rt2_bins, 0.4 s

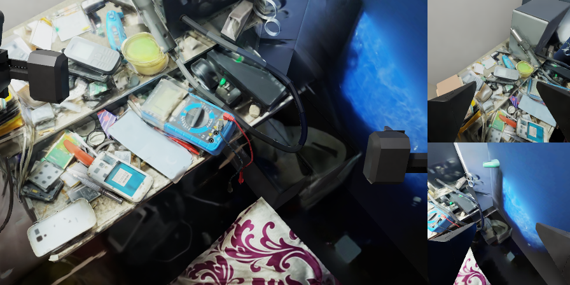R 339 -240 262, 74 13 -66, 18 -98 1, 86. L 353 317 279, 77 3 -63, 2 -100 -2, 86. Camera 61 -9 785, 38 7 -92, 18 -98 0

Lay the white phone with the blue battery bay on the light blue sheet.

0 107 213 101 124 144 189 20 128 128 128 128 128 128 0
